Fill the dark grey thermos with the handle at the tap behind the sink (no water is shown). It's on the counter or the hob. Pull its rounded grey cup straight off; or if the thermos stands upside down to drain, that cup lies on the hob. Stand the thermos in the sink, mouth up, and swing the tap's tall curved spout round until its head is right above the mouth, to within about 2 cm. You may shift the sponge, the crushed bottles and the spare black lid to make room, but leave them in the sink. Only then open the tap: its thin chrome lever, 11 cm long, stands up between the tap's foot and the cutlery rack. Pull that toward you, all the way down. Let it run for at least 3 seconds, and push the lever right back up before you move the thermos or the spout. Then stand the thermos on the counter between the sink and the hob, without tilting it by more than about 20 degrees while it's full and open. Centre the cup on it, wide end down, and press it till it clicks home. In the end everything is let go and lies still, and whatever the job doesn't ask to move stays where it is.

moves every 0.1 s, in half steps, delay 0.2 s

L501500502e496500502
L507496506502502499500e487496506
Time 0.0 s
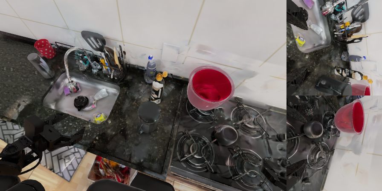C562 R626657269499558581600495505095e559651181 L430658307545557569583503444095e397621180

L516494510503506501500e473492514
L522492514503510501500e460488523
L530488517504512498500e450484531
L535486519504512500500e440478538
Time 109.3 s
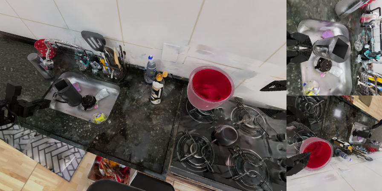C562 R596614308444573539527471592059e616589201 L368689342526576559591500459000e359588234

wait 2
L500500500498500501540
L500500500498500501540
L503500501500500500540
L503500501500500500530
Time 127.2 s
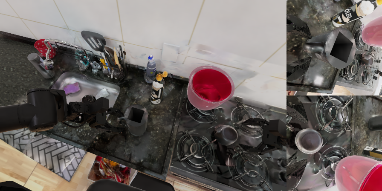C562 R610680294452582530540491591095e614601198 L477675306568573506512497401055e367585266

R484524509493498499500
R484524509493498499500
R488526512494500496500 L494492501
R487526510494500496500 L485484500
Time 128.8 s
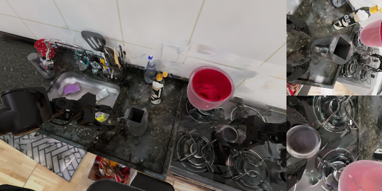C562 R605694297455587521539498592095e610608206 L468665306568573506512497401055e362587252

R498510501 L488484499
R498510501 L490486498
R498508501 L490486498
R498506501 L491488500
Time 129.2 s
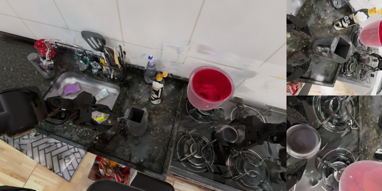C562 R604696297455587521539498592095e610608207 L465662305568573506512497401055e361587249

R498506501 L493488499
R498506501 L493490499
R498506501 L497494499
L497494499
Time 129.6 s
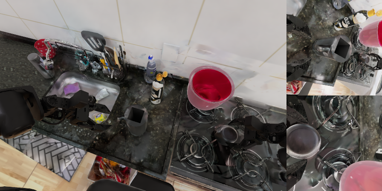C562 R604697297455587521539498592095e610609207 L463660305568573506512497401055e360587246

L497492497
L495492498
L495492498
L495492498
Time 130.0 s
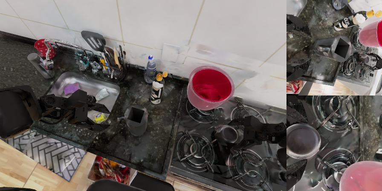C562 R604697297455587521539498592095e610609207 L462659305568573506512497401055e360587245

L495492498
L493492499
L493492499
L495492498
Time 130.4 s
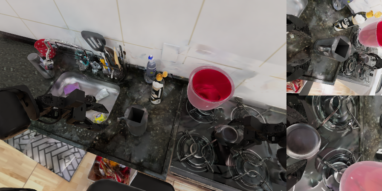C562 R604697297455587521539498592095e609609207 L461658305568573506512497401055e360588243

L495492498
L497494499
L498496501
hold
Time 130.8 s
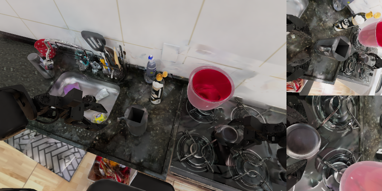C562 R604697297455587521539498592095e609609207 L460657305568573506512497401055e360588242

hold
hold
R500500500500500500460
R500500500500500500460
R501500497499502498460
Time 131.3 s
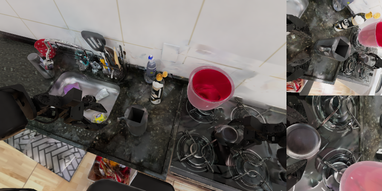C562 R604697298455587521539498592093e610609207 L460656305568573506512497401055e360588242

R501500497499502498460
R501500497500500500460
hold
hold
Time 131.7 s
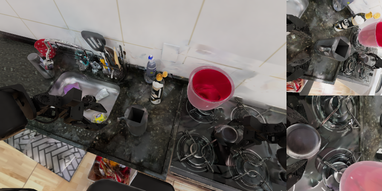C562 R604697297455587521540498592093e610609207 L460656305568573506512497401055e360588242

R500488500
R500476500
R501466502
R502462505
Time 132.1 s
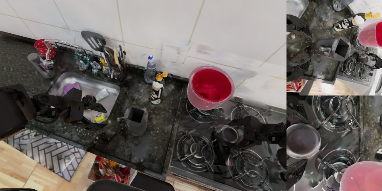C562 R604696297455587520540499592093e610608206 L460656305568573506512497401055e360588242

R502474505
R502474505
R502470504
R502462505
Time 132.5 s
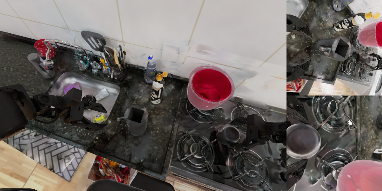C562 R604692297455587520540499592093e611606205 L460656305568573506512497401055e360588242

R502462505
R502464505
R502464505
R502464505
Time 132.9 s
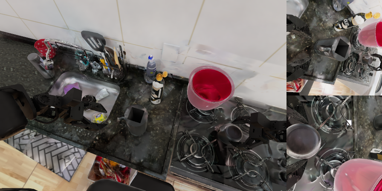C562 R604686297455587521540499592093e612603204 L460656305568573506512497401055e360588242

R502462505
R502466505
R502478505
R502488504
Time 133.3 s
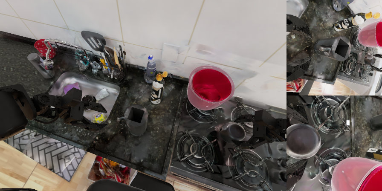C562 R604680297455587521540499592093e613601203 L460656305568573506512497401055e360588242

R502494504
R502494504
R500494504
R500494504
R499496503
hold
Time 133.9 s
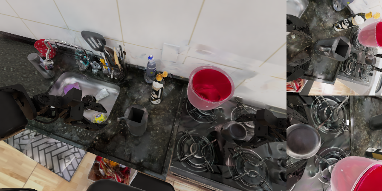C562 R604679297455587521540498592093e613601202 L460656305568573506512497401055e360588242

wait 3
R494492496500498500490e502498499
R476476485497490499490e504490489
R454456466496480500490e506480480
R438438449495472498490e510470469
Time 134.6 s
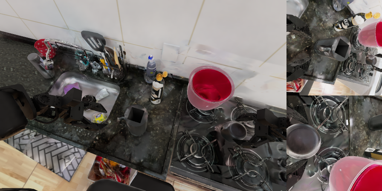C562 R602677296455587519537499593093e614599201 L460656305568573506512497401055e360588242

R428428434493468494490e511462462
R424430418492466493490e510458458
R427436412491466491490e507458457
R438448412491470489490e505460463
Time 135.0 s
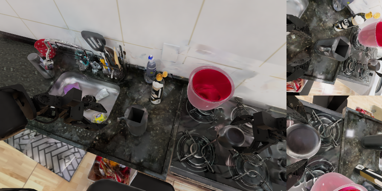C562 R587663283454589505516503599093e615593195 L460656305568573506512497401055e360588242

R454462427493476490490e502468471
R474478452495484494490e501480482
R490494478497494497490e501492493
R499500494
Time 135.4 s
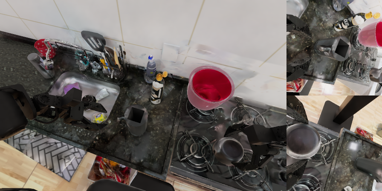C562 R578655270459591494500507600093e616587190 L460656305568573506512497401055e360588242

hold
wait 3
R491500509501502502490e501506506
R464496536504504509490e499518527
R423488572508506518490e499534555
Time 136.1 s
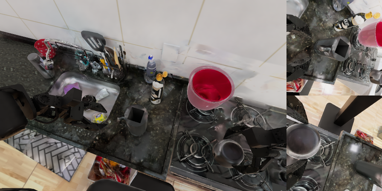C562 R577655269460591493499508600093e616588191 L460656305568573506512497401055e360588242

R390476600511508524490e492544585
R360462614511504524490e485542612
R339450614509500520490e474530637
R325442603507496515490e461510652
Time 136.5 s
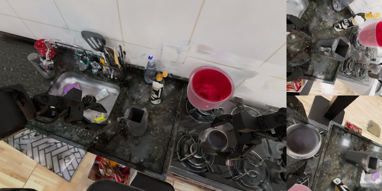C562 R557651286447585500505503600093e614593205 L460656305568573506512497401055e360588242

R325442583502492505490e447488655
R338448560502490495490e437466647
R360456539501490488490e433452629
R389468522502490484490e435448604
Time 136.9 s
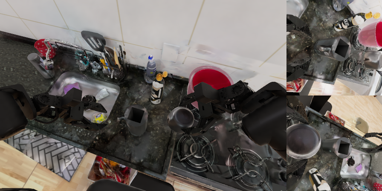C562 R525642303443582500504503600093e606593231 L460656305568573506512497401055e360588242

R422480511503492483490e446452575
R453488504503494488490e465468544
R481492502502498495490e484486518
R495498502
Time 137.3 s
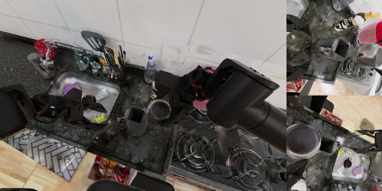C562 R508638305451587498499502600093e596586247 L460656305568573506512497401055e360588242

hold
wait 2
R487500501
R476502504
R469502503
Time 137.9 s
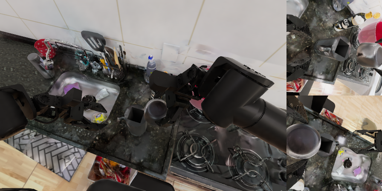C562 R507638306452588499500501600093e594585250 L460656305568573506512497401055e360588242

R469502503
R479500503
R479502503
R474502505
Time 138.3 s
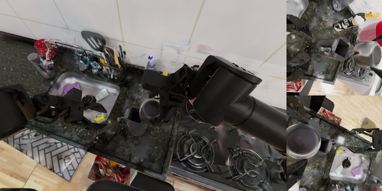C562 R502639306452588499500501600093e591585253 L460656305568573506512497401055e360588242

R468502501
R468502501
R470502502
R469502505
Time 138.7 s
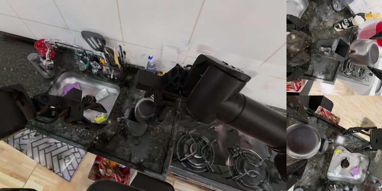C562 R497639307452588499500501600093e587586256 L460656305568573506512497401055e360588242

R469504505
R469504503498500501490
R470504502
R472502502
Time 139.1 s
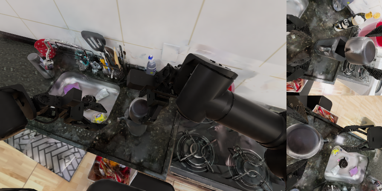C562 R491640308452588499500502600093e582587259 L460656305568573506512497401055e360588242

R480508500
R487514501
R492518501
R492520501
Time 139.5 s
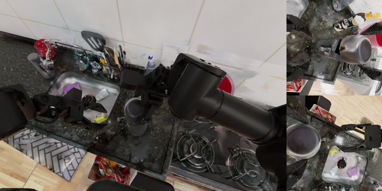C562 R487642309452587498500502600093e579588261 L460656305568573506512497401055e360588242

R496512500
R497510499
R499512498
R499514498
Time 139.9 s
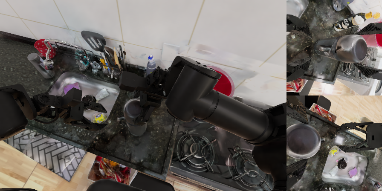C562 R486644309452587498500502600093e579590261 L460656305568573506512497401055e360588242

R501512497
R502510499
R502510499497500499490
R502510499
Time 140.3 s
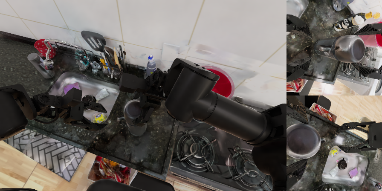C562 R486646308452587498500502600093e579591260 L460656305568573506512497401055e360588242

R503510497
R502512495
R504512494
R506516493
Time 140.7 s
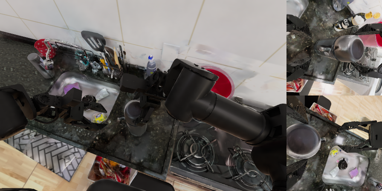C562 R486647309451587498500502600093e579591260 L460656305568573506512497401055e360588242

R505518491495500498490
R507520490495502498490e500496500
R507522490494502496490
R510524489494500496490
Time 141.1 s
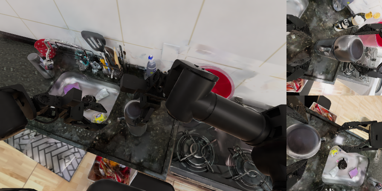C562 R486647309451587498500502600093e579591260 L460656305568573506512497401055e360588242

R510524489494500496490
R507520490
R507518490
R507518490
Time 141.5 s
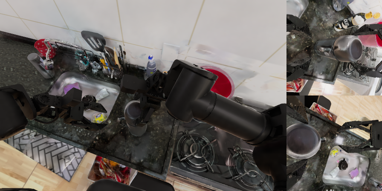C562 R487648309451587497500503600093e579590260 L460656305568573506512497401055e360588242

R507518490
R507518490
R507518490
R507518490
R507518490
R507518490
R507518490
R507518490
R507516490
R507516490
R504508494497500499490
R503498497499500498490
R499490498500500500490
R496482502503500501490
R495482502
R495486504
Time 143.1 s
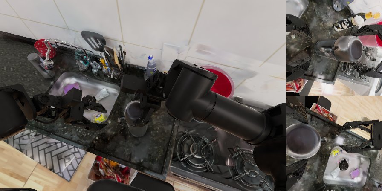C562 R487648308452588497501504600093e579590260 L460656305568573506512497401055e360588242

R497492503
R496492502
R496492502
R496494502
hold
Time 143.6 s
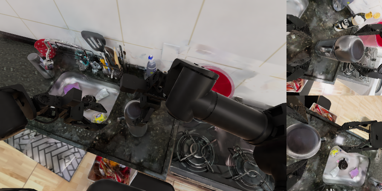C562 R487647308452587498501502600093e579590261 L460656305568573506512497401055e360588242

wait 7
R500504500
R500508500
R502510499
R502514499
R504514498
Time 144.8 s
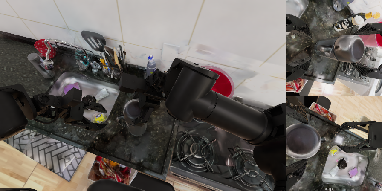C562 R486647309451587498500502600093e579590261 L460656305568573506512497401055e360588242

R504512498
R504508498
R502506499
R502506499
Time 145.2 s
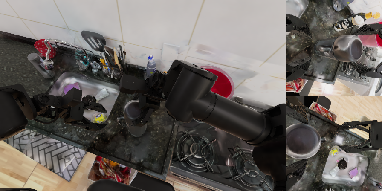C562 R486648309451587498500502600093e579590260 L460656305568573506512497401055e360588242

R502506499
R502504499
hold
hold
R502500499500500500514
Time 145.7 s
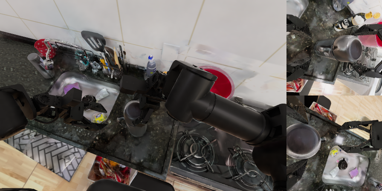C562 R486648309451587498500502600093e579591260 L460656305568573506512497401055e360588242

hold
hold
hold
hold
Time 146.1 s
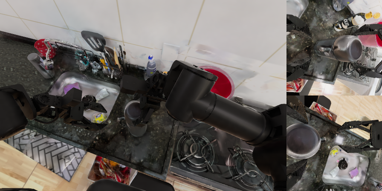C562 R486648309451587498500502600094e579590260 L460656305568573506512497401055e360588242

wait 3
R501492502
R503482501
R503476501
R503478501
R501486502
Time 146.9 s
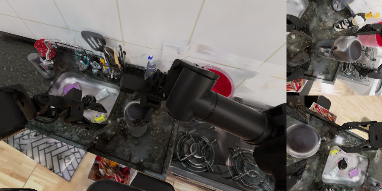C562 R486646309451587498500502600094e579589260 L460656305568573506512497401055e360588242

R500496500
hold
hold
hold
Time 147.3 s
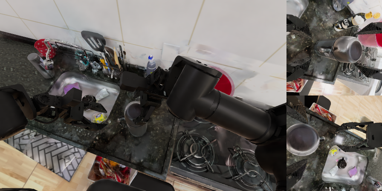C562 R487644309451587499500502600094e579588261 L460656305568573506512497401055e360588242

R501488497
R504476498
R503468503
R503476501
R507476501
R511474500
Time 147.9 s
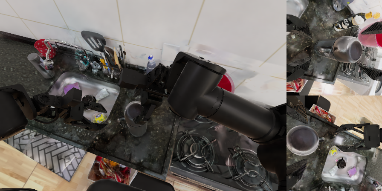C562 R487639309451587498500502600094e580585261 L460656305568573506512497401055e360588242

R514470502
R514470502
R512470503
R510474502
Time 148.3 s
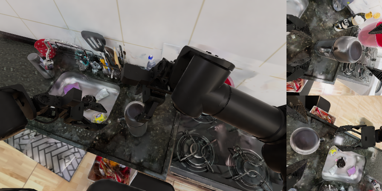C562 R489634309451587498500502600094e581583260 L460656305568573506512497401055e360588242

R512474501
R514474502
R517472503
R510482502
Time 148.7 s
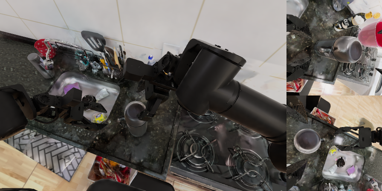C562 R491630309451587498500502600094e582580260 L460656305568573506512497401055e360588242

R503492503
hold
hold
hold
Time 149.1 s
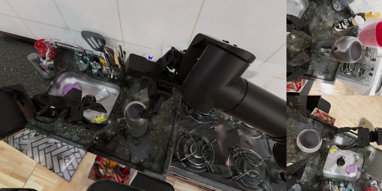C562 R493627309451587498500502600094e583578259 L460656305568573506512497401055e360588242

hold
hold
hold
hold
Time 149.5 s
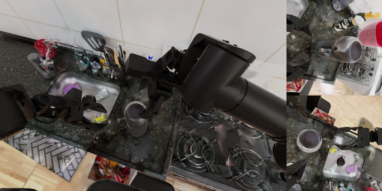C562 R493627309451587498500502600094e583578259 L460656305568573506512497401055e360588242

hold
hold
hold
hold
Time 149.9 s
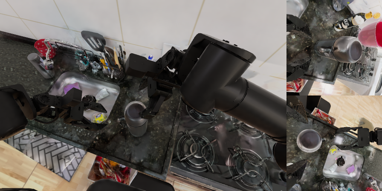C562 R493627309451587498500502600094e583578259 L460656305568573506512497401055e360588242

hold
hold
hold
hold
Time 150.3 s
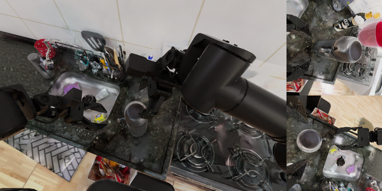C562 R493627309451587498500502600094e583578259 L460656305568573506512497401055e360588242

done
